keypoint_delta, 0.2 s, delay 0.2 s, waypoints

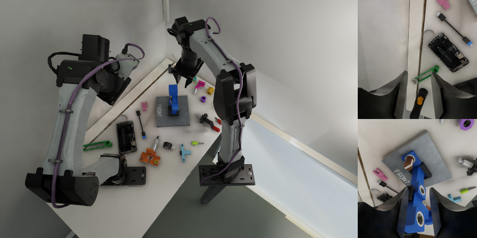R 22 687 529, -2 99 14, 87 9 -49, 32. L -221 593 404, 4 86 51, 79 28 -55, 36. Camera 837, 1 88 47, 100 -1 0

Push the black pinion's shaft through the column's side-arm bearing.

R535449443495478556518479583 L500500500497498503505501498
